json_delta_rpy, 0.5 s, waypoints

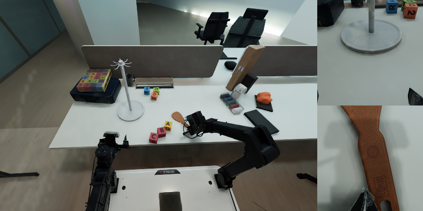R 308 -180 13, 38 15 -91, 37 -93 0, 0. L 239 289 95, 96 -8 -28, -9 -100 -2, 88. Camera -123 72 783, 66 -4 -75, -4 -100 2

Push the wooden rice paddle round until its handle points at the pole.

{"right": {"position": {"x": 49.8, "y": -54.3, "z": -0.8}, "rotation": {"roll": -0.4, "pitch": -0.1, "yaw": -11.0}}}
